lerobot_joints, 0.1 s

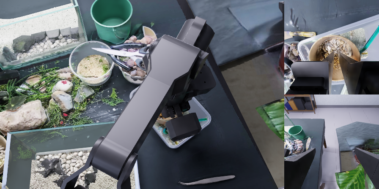R joints 1 70 73 -43 1 1, 355 -307 281, 77 0 -64, -1 -100 0, 86. L joints -48 138 127 -71 -3 44, 340 -58 62, 13 -7 -99, -99 3 -13, 10. Camera 90 96 718, 40 -15 -91, -35 -94 0
{"right_j1.pos": 1.0, "right_j2.pos": 69.6, "right_j3.pos": 73.0, "right_j4.pos": -42.8, "right_j5.pos": 1.0, "right_j6.pos": 0.9, "right_grip.pos": 100, "left_j1.pos": -48.5, "left_j2.pos": 138.4, "left_j3.pos": 127.3, "left_j4.pos": -71.1, "left_j5.pos": -3.0, "left_j6.pos": 43.8, "left_grip.pos": 12}

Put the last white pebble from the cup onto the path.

{"right_j1.pos": 1.0, "right_j2.pos": 69.6, "right_j3.pos": 73.0, "right_j4.pos": -42.8, "right_j5.pos": 1.0, "right_j6.pos": 0.9, "right_grip.pos": 100, "left_j1.pos": -48.3, "left_j2.pos": 138.8, "left_j3.pos": 125.6, "left_j4.pos": -69.3, "left_j5.pos": -2.7, "left_j6.pos": 43.6, "left_grip.pos": 13}
